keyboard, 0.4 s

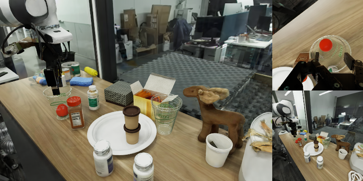R -278 279 587, -1 100 0, -21 0 98, 57. Camera 392, -1 44 90, 100 1 0

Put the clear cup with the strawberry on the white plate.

> a1 f9
